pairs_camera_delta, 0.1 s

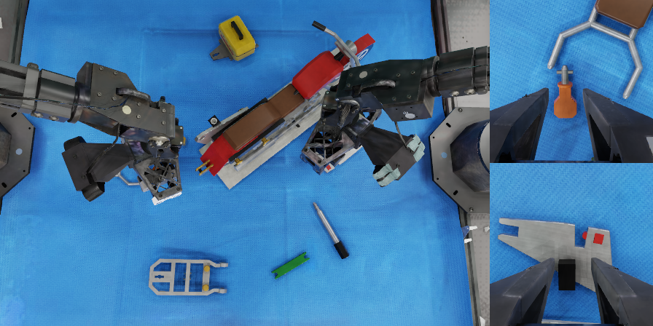R 168 -21 663, 13 37 92, -73 67 -17, 27. L -175 11 637, -34 29 90, -42 -90 13, 25. Camera 675, 4 -19 -98

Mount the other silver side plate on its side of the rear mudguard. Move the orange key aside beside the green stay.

R: grip=+1 | L: position x=-1 y=+1 z=+4 rotation rx=+0.0 ry=-0.5 rz=+0.1 grip=+1
